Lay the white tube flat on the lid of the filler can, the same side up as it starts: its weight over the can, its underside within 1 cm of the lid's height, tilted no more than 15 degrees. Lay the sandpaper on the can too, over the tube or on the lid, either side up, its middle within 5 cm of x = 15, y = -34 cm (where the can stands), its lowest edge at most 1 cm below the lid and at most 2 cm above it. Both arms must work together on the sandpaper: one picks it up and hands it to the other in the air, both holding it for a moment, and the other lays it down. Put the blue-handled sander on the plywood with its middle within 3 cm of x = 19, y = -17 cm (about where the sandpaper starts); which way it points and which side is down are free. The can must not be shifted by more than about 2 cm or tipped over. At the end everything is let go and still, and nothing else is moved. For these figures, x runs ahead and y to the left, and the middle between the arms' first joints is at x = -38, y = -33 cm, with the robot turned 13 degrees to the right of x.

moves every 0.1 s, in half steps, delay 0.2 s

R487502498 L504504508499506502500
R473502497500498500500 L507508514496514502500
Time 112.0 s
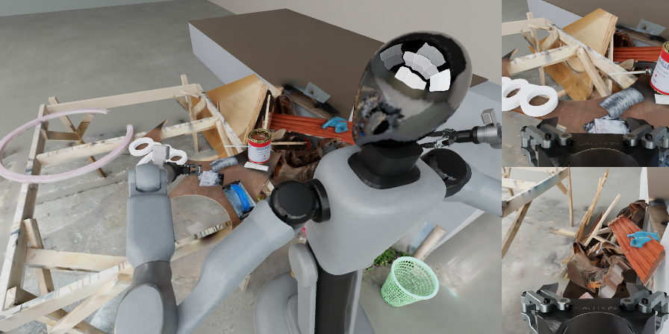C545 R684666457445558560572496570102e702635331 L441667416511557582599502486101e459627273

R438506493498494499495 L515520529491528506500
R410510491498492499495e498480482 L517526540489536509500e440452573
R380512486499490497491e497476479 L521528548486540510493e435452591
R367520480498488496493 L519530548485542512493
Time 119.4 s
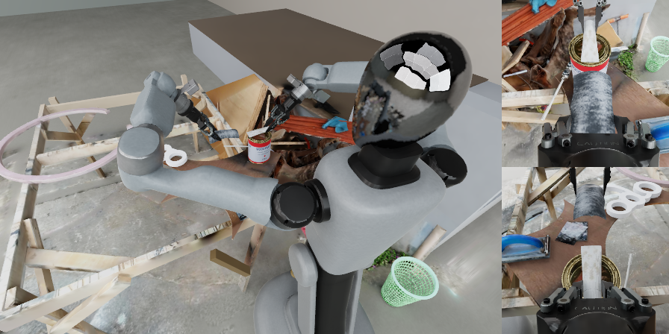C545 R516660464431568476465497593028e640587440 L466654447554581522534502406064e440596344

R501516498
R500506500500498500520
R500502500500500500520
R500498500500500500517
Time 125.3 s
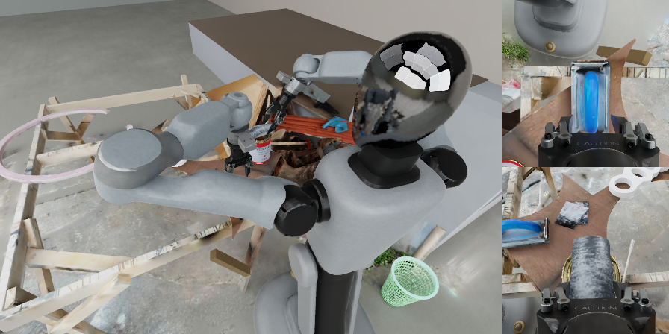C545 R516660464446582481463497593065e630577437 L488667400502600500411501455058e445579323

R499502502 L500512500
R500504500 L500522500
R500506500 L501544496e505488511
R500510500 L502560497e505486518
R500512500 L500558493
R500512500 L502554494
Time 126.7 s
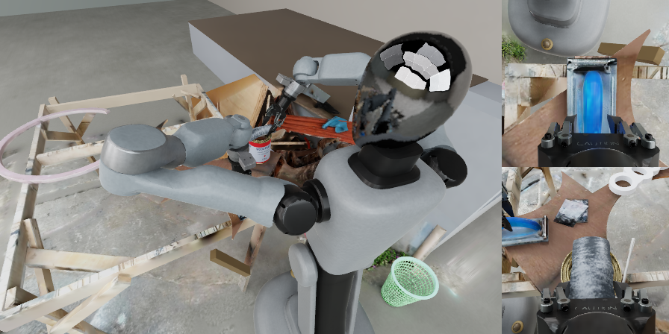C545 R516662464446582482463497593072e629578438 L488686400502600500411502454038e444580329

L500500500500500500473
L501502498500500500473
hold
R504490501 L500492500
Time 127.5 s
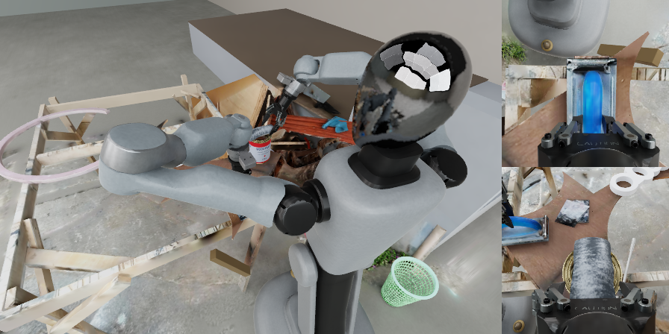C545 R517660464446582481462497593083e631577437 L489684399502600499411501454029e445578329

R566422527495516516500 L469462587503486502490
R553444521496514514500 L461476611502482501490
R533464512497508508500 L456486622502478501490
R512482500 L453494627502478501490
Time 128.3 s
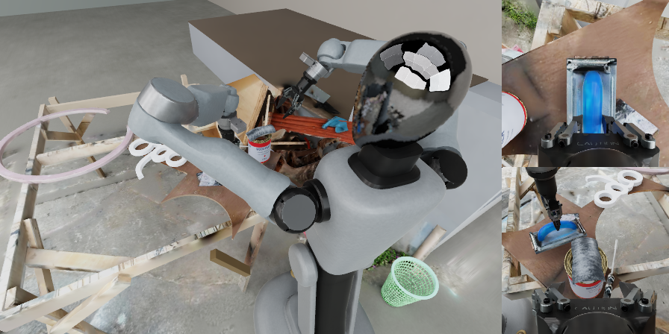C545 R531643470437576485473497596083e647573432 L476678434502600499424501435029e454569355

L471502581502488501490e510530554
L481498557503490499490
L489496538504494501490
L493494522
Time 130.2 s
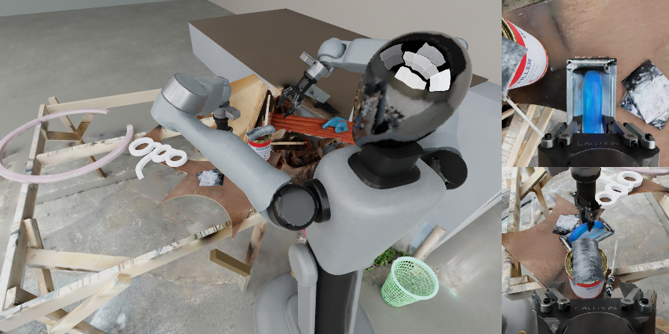C545 R531643470437576485473497596083e647572431 L469680455502600501432502427029e458574371

L501524496
L499518494
L498508496497500501529
L499504497497500501529e493512500
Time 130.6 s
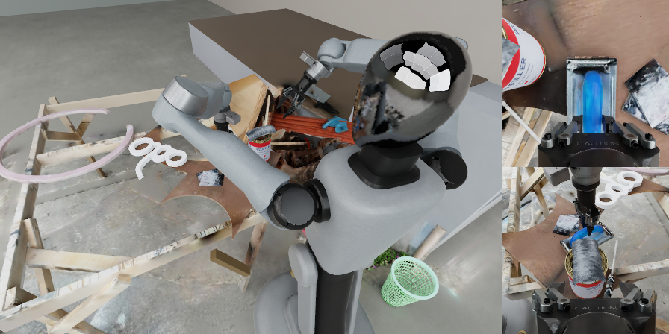C545 R531643470437576485473497596083e647572431 L469685455502600501432502426029e458576373

L498502496500500500524e491512496
L498502496500500500508
L499494494
L501484496
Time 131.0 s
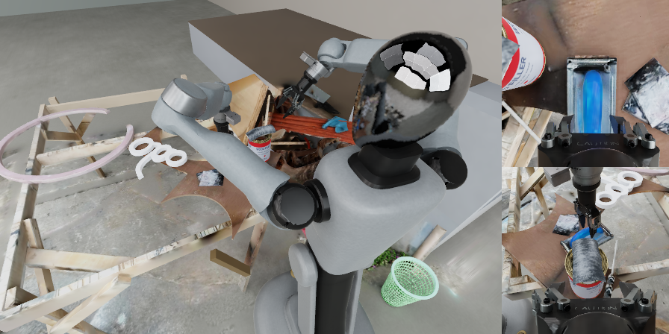C545 R531643470437576485473497596083e647572431 L469685455502600501432502427055e457577372

L499460497
L499442497
L499426502
L498424499
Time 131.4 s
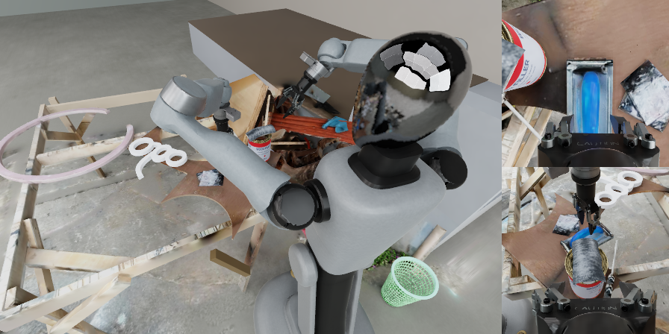C545 R531643470437576485473497596083e647572431 L469679454502600500432501427056e457575371

L498444499
L498468499
L499490497
hold
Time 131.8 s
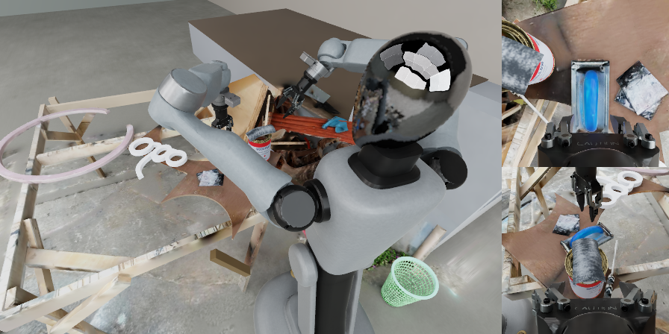C545 R531643470437576485473497596083e647572431 L469666455502600501432502427056e459570368

hold
L499502497
L499502497
hold
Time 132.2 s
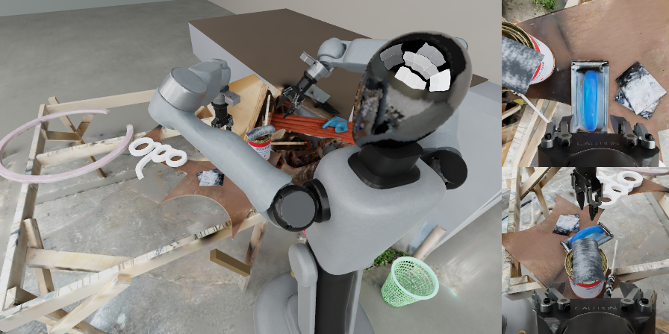C545 R531643470437576485473497596083e647572431 L469665455502600501432502427056e459570368

hold
hold
hold
hold
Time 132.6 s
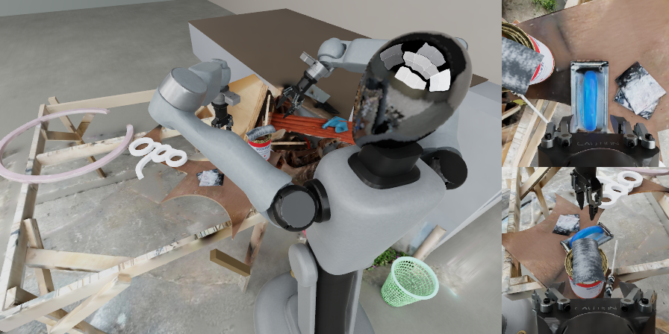C545 R531643470437576485473497596083e647572431 L469665455502600500432501427056e459570368

hold
hold
hold
hold
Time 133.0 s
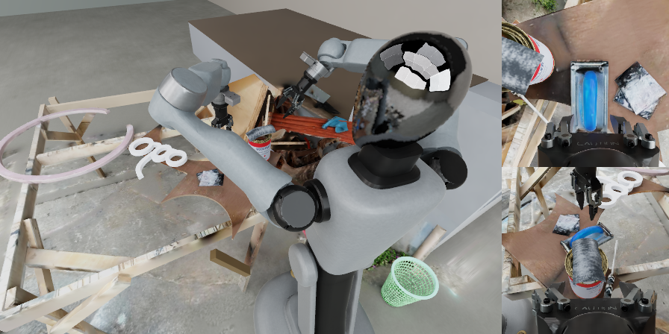C545 R531643470437576485473497596083e647572431 L469665455502600500432501427056e459570368

hold
hold
hold
hold
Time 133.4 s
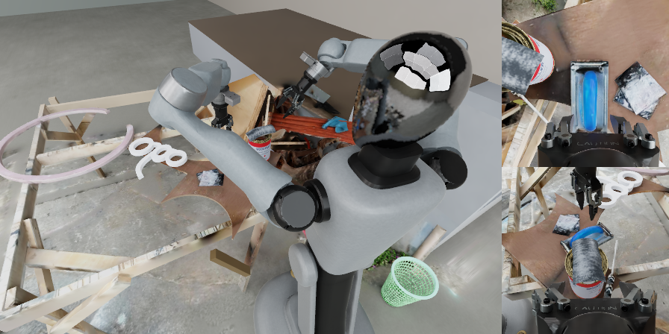C545 R531643470437576485473497596083e647572431 L469665455502600500432501427056e459570368

done
